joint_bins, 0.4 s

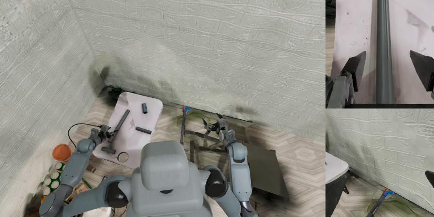R joints -99 61 71 134 40 -34 -24, 424 -333 262, 93 25 -27, 27 -96 2, 101. L joints 82 -20 -32 -103 -56 27 19, 491 344 66, 64 -39 -66, -48 -87 5, 60. Camera -124 7 1359, 50 -3 -86, -10 -99 -2

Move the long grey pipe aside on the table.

128 128 128 128 128 128 128 255 117 134 144 132 123 124 125 147
